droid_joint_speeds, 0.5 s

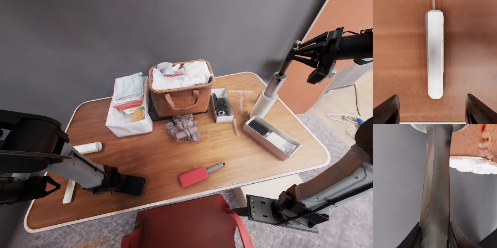R joints -19 107 117 -75 -69 108, 416 -286 363, 45 83 -33, -89 42 -15, 23. L joints 116 82 58 -67 11 95, -68 532 109, 18 8 -98, 34 -94 -2, 59. Camera -47 -29 579, 56 16 -81, 17 -98 -8

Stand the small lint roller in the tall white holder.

[-0.01, 0.06, -0.37, 0.28, -0.01, -0.01, 1.00, 0.00, 0.00, 0.00, 0.00, 0.00, 0.00, 0.40]
